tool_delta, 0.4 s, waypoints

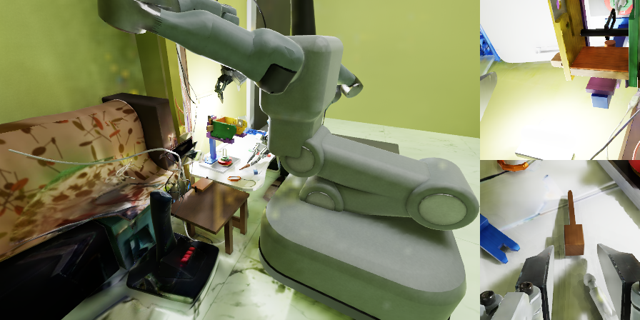R 50 550 1026, -64 56 -52, -63 -1 78, 31. L -41 210 981, 3 88 46, -66 37 -65, 101. Camera 567, 0 46 89, 100 1 0

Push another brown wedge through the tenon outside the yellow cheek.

R501500511500500500469 L500500500500500500501
